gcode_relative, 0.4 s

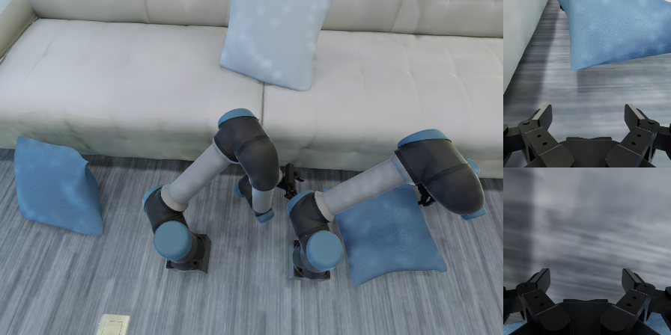R 349 -783 37, -7 30 -95, -97 -23 0, 85. L 318 -231 107, -6 -81 -58, -100 5 3, 85. Camera -156 -19 1214, 46 3 -89, 6 -100 0

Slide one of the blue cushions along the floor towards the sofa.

T1 G91 G1 X-1.3 Y-11.5 Z5.2 A-0.1 B-0.1 C-0.2 S84.9
T2 G91 G1 X-0.2 Y0.2 Z-2.1
